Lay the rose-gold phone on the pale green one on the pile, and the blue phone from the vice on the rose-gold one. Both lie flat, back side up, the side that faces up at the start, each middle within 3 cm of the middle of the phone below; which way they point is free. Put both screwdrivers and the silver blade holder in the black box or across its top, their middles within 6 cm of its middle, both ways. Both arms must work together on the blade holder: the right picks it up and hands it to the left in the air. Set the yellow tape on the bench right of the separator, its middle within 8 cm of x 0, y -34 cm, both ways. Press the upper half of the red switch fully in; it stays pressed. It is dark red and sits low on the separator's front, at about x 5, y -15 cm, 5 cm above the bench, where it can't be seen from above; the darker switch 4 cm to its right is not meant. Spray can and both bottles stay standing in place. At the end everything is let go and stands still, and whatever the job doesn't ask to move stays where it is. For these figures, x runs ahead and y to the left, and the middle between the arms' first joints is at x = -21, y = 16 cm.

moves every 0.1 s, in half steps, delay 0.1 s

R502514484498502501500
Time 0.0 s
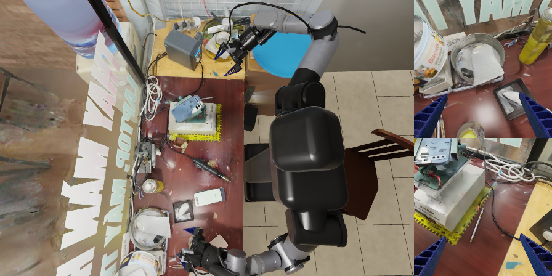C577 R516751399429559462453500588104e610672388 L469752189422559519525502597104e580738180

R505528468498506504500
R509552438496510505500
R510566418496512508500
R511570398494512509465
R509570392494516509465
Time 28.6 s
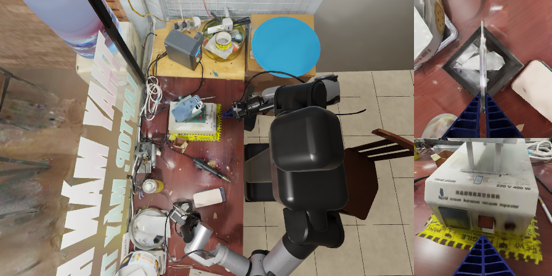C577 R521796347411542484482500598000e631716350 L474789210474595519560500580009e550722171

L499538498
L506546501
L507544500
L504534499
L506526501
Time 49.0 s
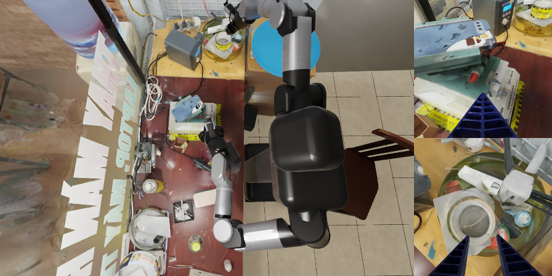C577 R533764465469587539578500562040e573660392 L498761330469547583594500535000e520712208

R503552529500524500500
R498550530500520500500
R495548518500510500500
R495544511
R497538507
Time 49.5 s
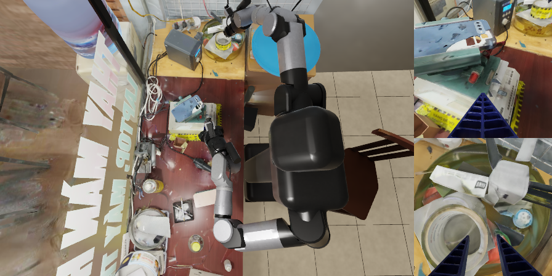C577 R534777470474587542586500551040e571672394 L498761330469547583594500535000e520712208

R499538506
R499520506500500500461
R499506503500500500461
R499496503503502501475
R500498500500500500489
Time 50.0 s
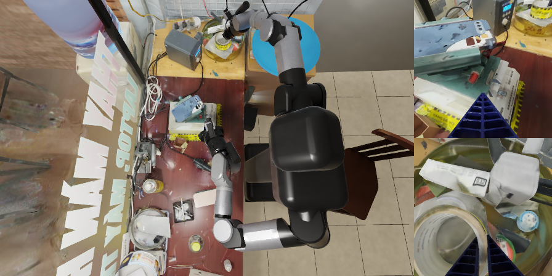C577 R533782471474587543586500551012e570679394 L498761330469547583594500535000e520712208

R501500497500500500490
R500500500500500500490
hold
hold
hold
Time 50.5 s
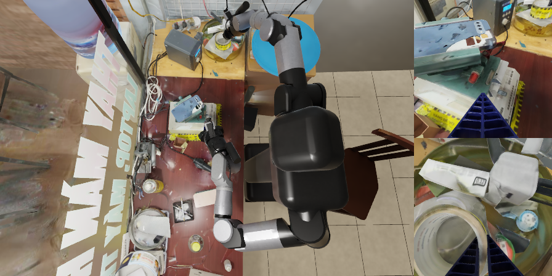C577 R533782471475587543586500551012e570678394 L498761330469547583594500535000e520712208

hold
R499474496
R499450491
R493452468514494510490
R494476448518490512490
R503492411521486513490
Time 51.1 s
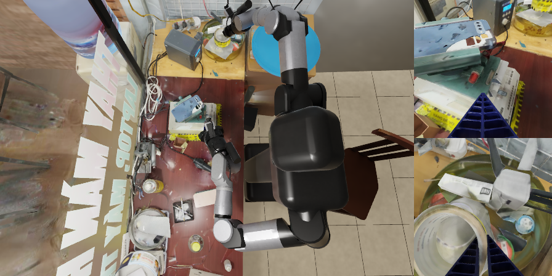C577 R532774466468581549584501554011e572666393 L498761330469547583594500535000e520712208

R500488432516488513490
R500502413517484515490
R499500438518486512490
R501510412520484515490
R499498441522488514490
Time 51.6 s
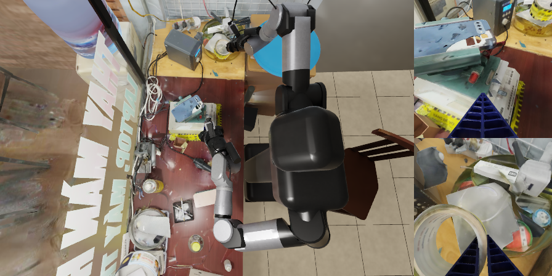C577 R530771450452567557577501564011e574659392 L498761330469547583594500535000e520712208

R505546410503476505490
R493566401500460500490
R499586385489458483490
R498578393484460470490
R489568394481462465490
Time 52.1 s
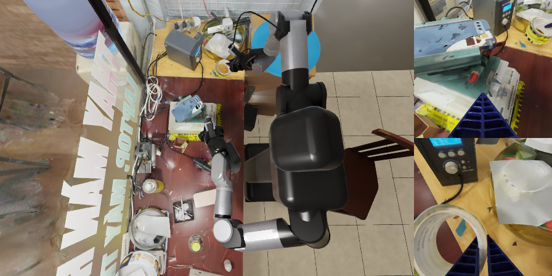C577 R529787423440571538552498586011e575667394 L498761330469547583594500535000e520712208

R488564390477466462490
R487542417481476472490
R485526442488482482490
R492512477496492491490
R496504493
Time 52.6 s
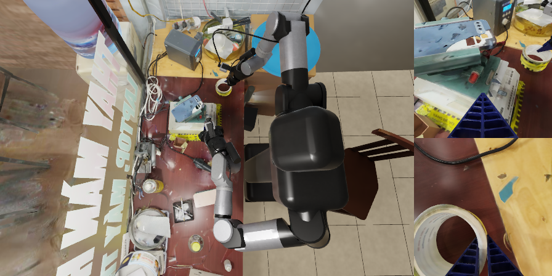C577 R528798405453587517533500594011e574669394 L498761330469547583594500535000e520712208

hold
hold
hold
R500512500
R500526500
R501528502
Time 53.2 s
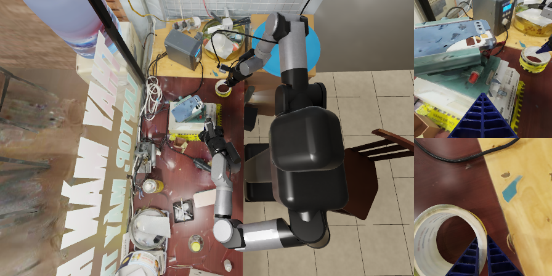C577 R527800404453587516533500594011e573670394 L498761330469547583594500535000e520712208

R502522503
R502512503501500502524
R501504502501498502524
R499500503500500500519
hold
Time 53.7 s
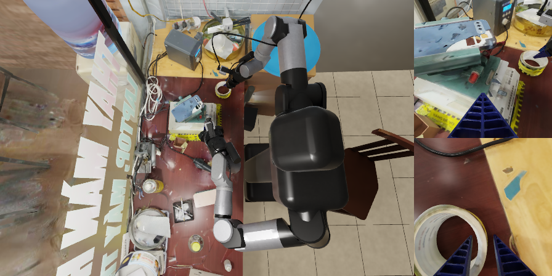C577 R528803404453587517533500594032e574674394 L498761330469547583594500535000e520712208

hold
hold
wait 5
R502476499
R503452498
R492424481501492504500
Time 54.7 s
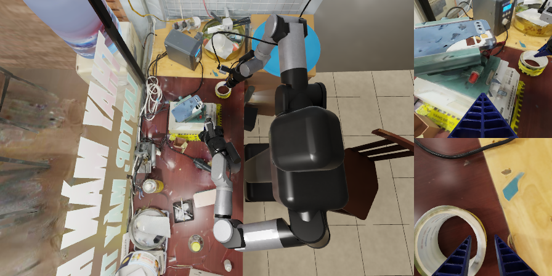C577 R528798405453587517533500594034e574669394 L498761330469547583594500535000e520712208

R483406463501482509500
R461406439502470513500
R448416419502460518500
R441416412500458522517
R443410415499460520517
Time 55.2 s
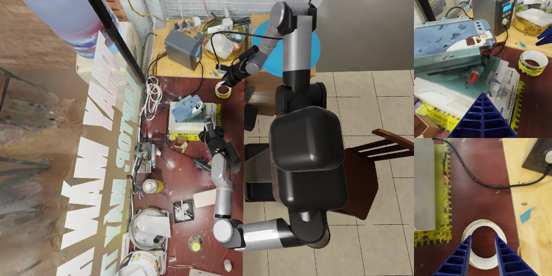C577 R519778391441580505509500600038e573653390 L498761330469547583594500535000e520712208

R444406420499460520540
R445404421496460519531
R442410421496460519534
R439416416495456521519
R439430413493456522510
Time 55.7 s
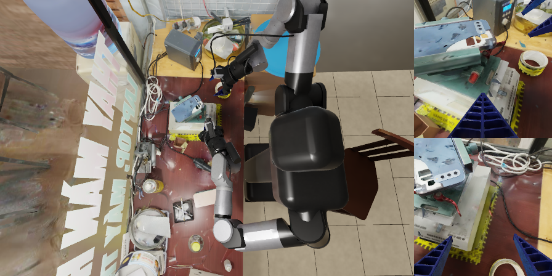C577 R505754370430568478471501596090e573640384 L498761330469547583594500535000e520712208

R439442423493458522500
R454460442493470514500
R468474464497480509500
R487490480498490504500
R496496493
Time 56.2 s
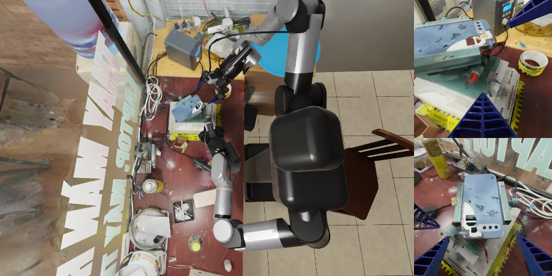C577 R493743355431558456445500584096e572640383 L498761330469547583594500535000e520712208

hold
hold
hold
R490516492 L495510513
R479532487 L491520526
R478538486 L489524527
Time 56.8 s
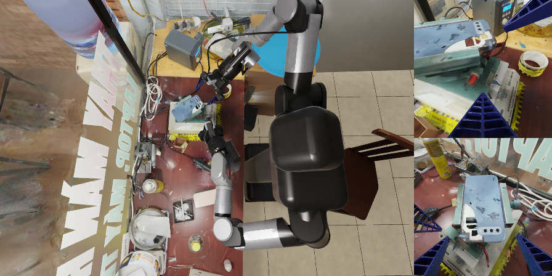C577 R492745354432558455445500583096e571642385 L498762332470547583594500535000e520713210

R481536489 L487522523
R487530492 L492520513
R491524494 L495518503
R496514498500502500460 L499512498
R497504499500502500460 L500504500
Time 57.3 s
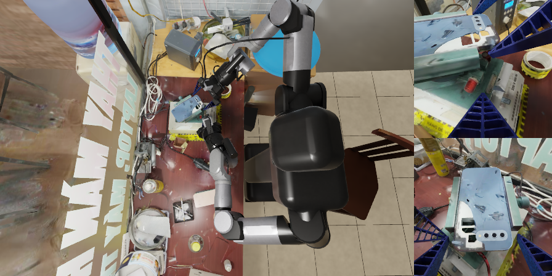C577 R489753352432557455445500584089e571652390 L496767336469547583594500535000e521715215

R499500498500500500460
R500500500500500500460
R500500500500500500460
R500500500500500500460
hold
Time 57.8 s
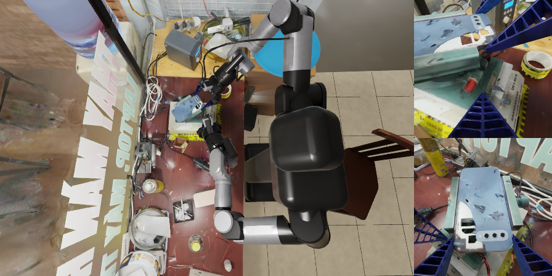C577 R488753352431557455445500584077e571652390 L496767337469547583594500535000e521715215

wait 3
R500492500
R500482500
R499476498
R494470494 L498504497
R493466493 L498504497
R489462491497498507490 L497504495
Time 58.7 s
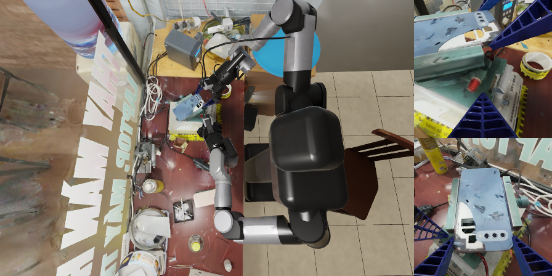C577 R490752353433560457446500584077e571648388 L496766337470546583594500534000e522715215

R488450489497498507490 L497504495
R489442488
R492444491
R496450493
R501474497
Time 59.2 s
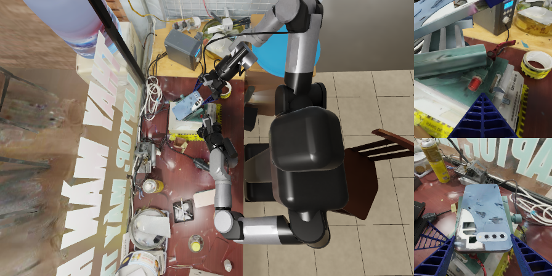C577 R488740352431557456446500584077e571640383 L496767337469547583594500535000e522715215

R501492497
hold
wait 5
L506486484
L512472468
L524444450
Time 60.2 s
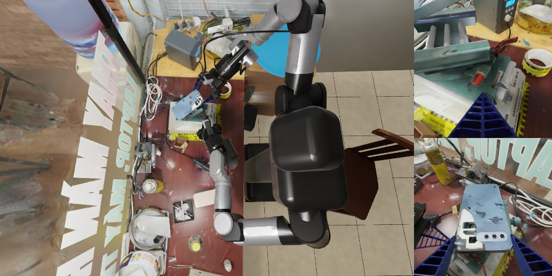C577 R489738352431557455445500584077e571637381 L496766333469548582593501536000e521712212

L534420439
L521404435488516501500
L514398438471528500500
R505498479497490502490 L504406442464534507534e464296493
R505498479497490502490 L510448469477522506534e490384499
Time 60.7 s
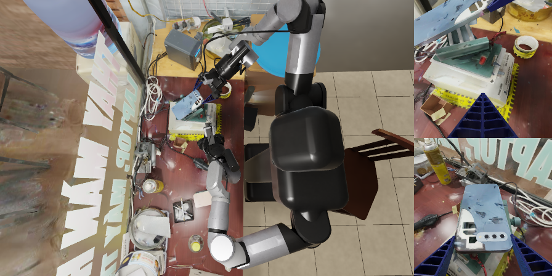C577 R489738351432557454444500583077e571637381 L500749315479561576597503524005e514688199

R505500475496486505490 L513464469478522503524
R503500483498490504490 L518472473481520501505
R512502453493476507490 L504466463479522505540
R509502460494480506490 L515484468483520500540
R514504445493472507490 L511480456478526500540e507474493
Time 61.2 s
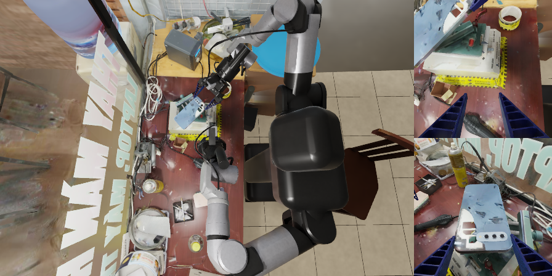C577 R492738341438551440431501572077e570643384 L503742304493577564600507503066e514663200

R522518415489454512490 L490476453472536497537e500500500
R513516441490470509490 L473470482486522497525
R507518449490476507490 L454466490489520495510
R509516456493476507490 L476482490491518497500
R507512449488474508490 L467476501497510499500
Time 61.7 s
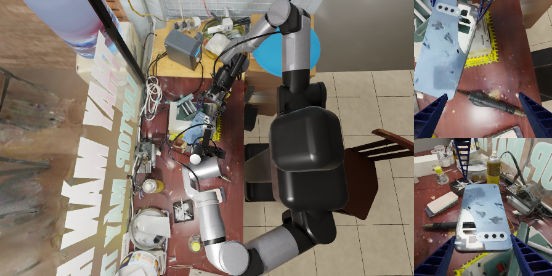C577 R497742325456541420413500548077e569659391 L498737294508587549598502480103e514663202

R504508463493480504490 L491490501497508499500
R505510446490474507490 L479484502496508501500
R510512447489472505490 L489490502497508499500
R506508455489478505490 L492490510
R498502482495490503490 L501496509
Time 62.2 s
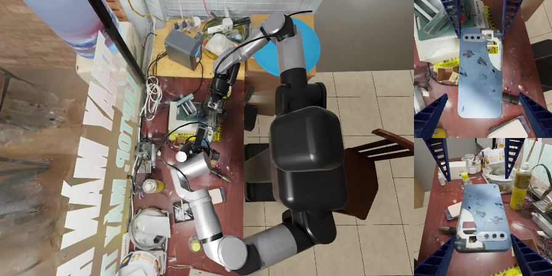C577 R500745312474533409404499527077e570678394 L494736293512588545597500474103e513663205

R498502494 L503496508
L504496509
L504496509
L502498506
L502498503
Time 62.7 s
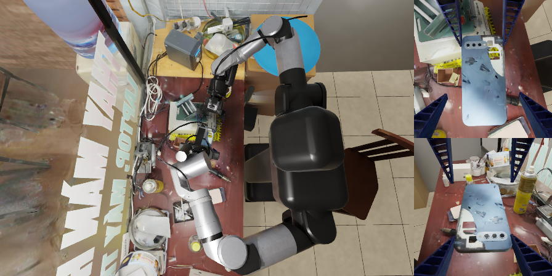C577 R500745311475532408403499526077e569681394 L495736293513588545596500474103e513663205

hold
hold
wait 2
L502516506498500501500
L503532512496498501500
L507542514496498501493
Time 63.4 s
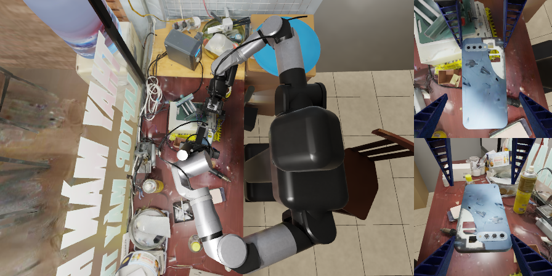C577 R500745311475532409403499526077e569681394 L495737295512588545596501474103e513664206

L503542512496498501493
L503536505497500499492
L500526500500500500495
L496514498500498500460
L501506497499500498460
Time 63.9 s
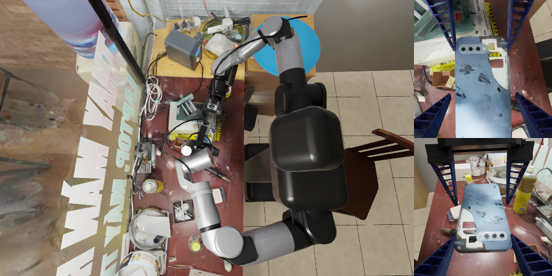C577 R500745311475532409403499526077e569681394 L496745297511589544597501474079e512667209

L501504497499500498460
L501502497500500500460
L501502497500500500460
L501502497500500500460
hold
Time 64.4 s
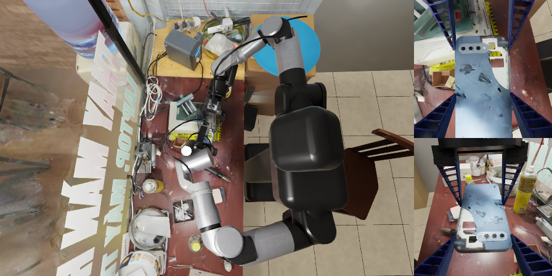C577 R500745311475532409403499526077e569681394 L496746297511589544597501474077e512667209

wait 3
R500498500500500500524
R500498500500500500524
R500500500500500500521
L498498504
L498498504
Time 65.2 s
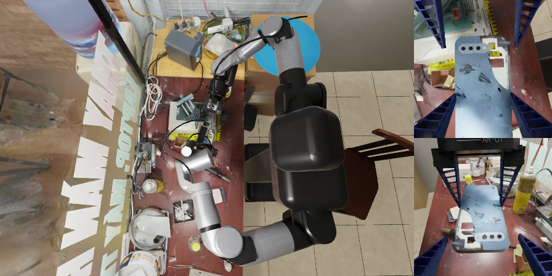C577 R499745311475532409403499526100e569680394 L496746297511589543597500474077e512667208

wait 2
R507492524 L501514480500496500490
R512484547 L504530459500492500490
R512484554 L510558418499484498490
R512486547 L514574399501480497490
R506492527 L518586384501480497490
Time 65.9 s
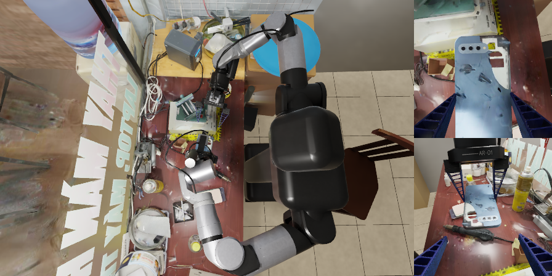C577 R502742321476532408403500526100e571675394 L496756283506589545599501485077e515670196

R499498510 L521586385501478497490e537540401
L522586382499478496490e543546403
L522586386502478496490
L519586386502476499490
L522586382501476497490
